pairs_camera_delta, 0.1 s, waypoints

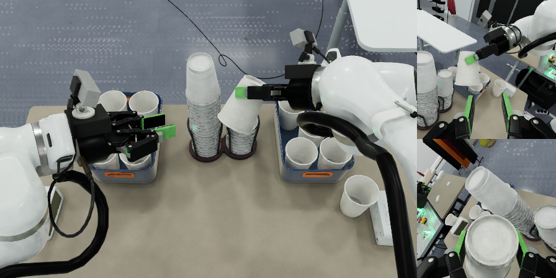R 87 -105 896, -79 -8 61, 61 -11 78, 68. L -82 -24 739, 88 -21 43, 48 49 -73, 44. Camera 1058, -2 -55 -83

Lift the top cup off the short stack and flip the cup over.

R: position x=-6 y=+6 z=-12 rotation rx=-6.7 ry=-2.4 rz=+5.3 grip=-1 | L: position x=+1 y=+1 z=+0 rotation rx=+0.1 ry=+0.2 rz=-0.1 grip=+1
